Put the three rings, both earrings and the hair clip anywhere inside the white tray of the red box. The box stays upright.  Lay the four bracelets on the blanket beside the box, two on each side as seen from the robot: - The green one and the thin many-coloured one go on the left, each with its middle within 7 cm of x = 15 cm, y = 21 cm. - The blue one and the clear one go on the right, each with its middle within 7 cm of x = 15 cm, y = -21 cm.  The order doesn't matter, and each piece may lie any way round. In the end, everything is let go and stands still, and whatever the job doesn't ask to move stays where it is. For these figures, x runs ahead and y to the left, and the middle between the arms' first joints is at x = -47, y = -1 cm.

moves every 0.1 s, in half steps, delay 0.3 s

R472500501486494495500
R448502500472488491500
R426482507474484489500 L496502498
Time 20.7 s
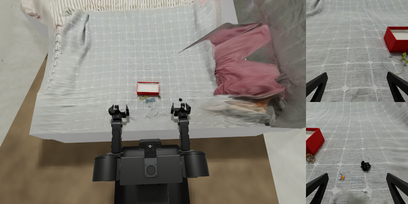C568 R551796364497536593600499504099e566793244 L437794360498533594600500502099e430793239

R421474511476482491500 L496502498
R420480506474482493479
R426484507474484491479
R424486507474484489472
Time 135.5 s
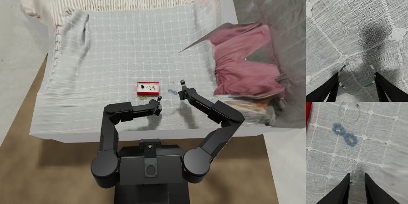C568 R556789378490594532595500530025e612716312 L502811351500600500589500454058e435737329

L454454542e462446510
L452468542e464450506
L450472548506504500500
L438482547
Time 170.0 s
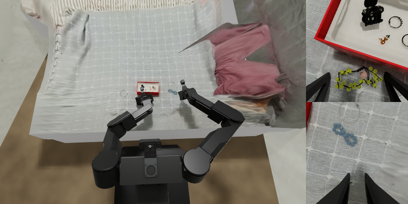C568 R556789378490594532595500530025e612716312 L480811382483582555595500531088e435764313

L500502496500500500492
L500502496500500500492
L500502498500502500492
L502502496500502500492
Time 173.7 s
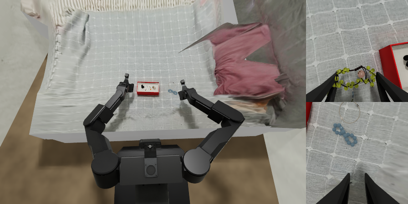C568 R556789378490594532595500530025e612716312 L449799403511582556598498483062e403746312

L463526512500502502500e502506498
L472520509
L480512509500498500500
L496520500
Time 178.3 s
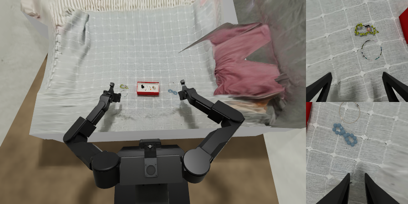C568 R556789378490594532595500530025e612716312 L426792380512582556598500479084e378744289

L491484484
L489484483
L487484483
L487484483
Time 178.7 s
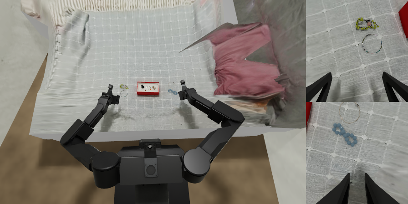C568 R556789378490594532595500530025e612716312 L424792375512582555598500479084e375743285

L490486490
L494486494
L496486498
L496486498
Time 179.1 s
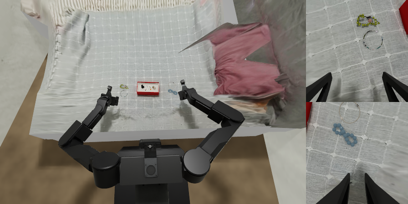C568 R556789378490594532595500530025e612716312 L422791373512583555598500479084e374743283

L494488498
L494488498
L494488498
L494488498
L494488498
L496490500
L500494500
hold
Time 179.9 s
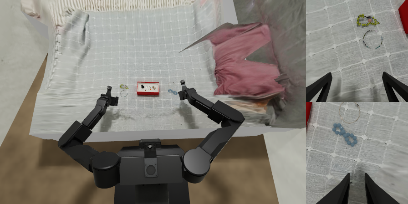C568 R556789378490594532595500530025e612716312 L422790372512582555598500479084e373742282

hold
hold
hold
hold
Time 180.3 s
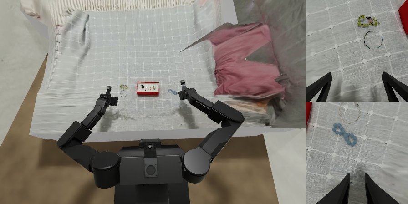C568 R556789378490594532595500530025e612716312 L422790372512582556598500479084e373742282

hold
hold
hold
hold
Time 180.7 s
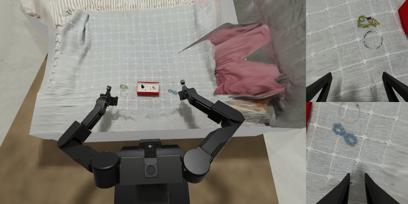C568 R556789378490594532595500530025e612716312 L422790372513582556598500479084e373742282

hold
hold
hold
hold
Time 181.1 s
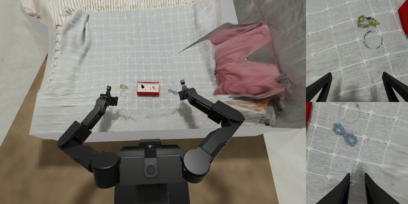C568 R556789378490594532595500530025e612716312 L422790372513582556598500479084e373742282

hold
hold
hold
hold
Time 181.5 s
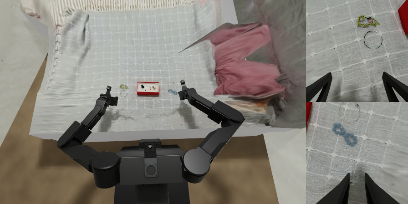C568 R556789378490594532595500530025e612716312 L422790372513582556598500479084e373742282

done
